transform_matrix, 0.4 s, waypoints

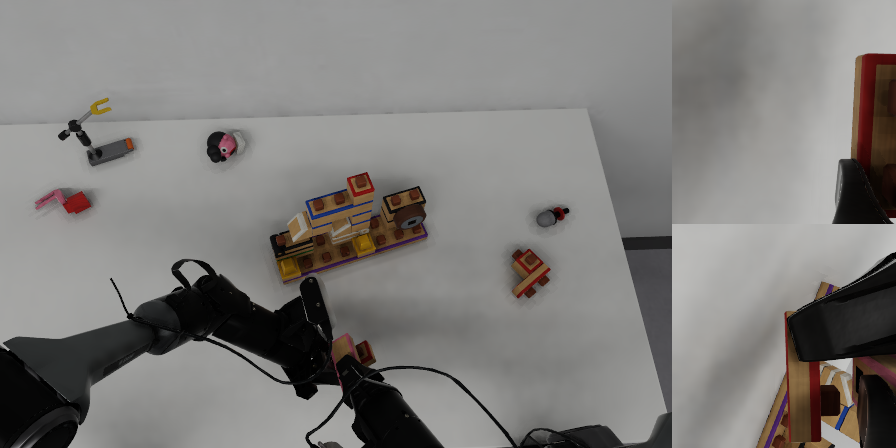R 137 -28 131, 73 40 -55, 35 48 80, 15. L 152 -12 79, -24 -70 -67, -87 -16 47, 31. Camera 5 1 853, 43 -3 -90, -6 -100 1
right matrix: -0.589 0.347 0.729 0.137 0.779 0.482 0.400 -0.028 -0.213 0.804 -0.555 0.131; gripper: 0.015
left matrix: 0.436 -0.868 -0.237 0.152 -0.695 -0.158 -0.701 -0.012 0.571 0.471 -0.673 0.079; gripper: 0.031

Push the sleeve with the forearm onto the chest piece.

right matrix: -0.574 0.339 0.745 0.141 0.783 0.493 0.379 -0.036 -0.239 0.801 -0.549 0.129; gripper: 0.000
left gripper: 0.020
